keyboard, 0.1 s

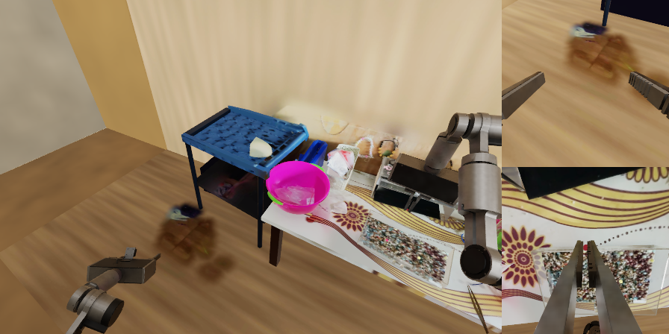R 472 546 500, 12 98 14, 76 0 -65, 5. L -381 747 472, 1 66 75, 100 2 -3, 92. Base. Camera 641, -1 61 79, 100 1 0

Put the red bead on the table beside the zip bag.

R> d5 f11 w8 i1 l1 x5
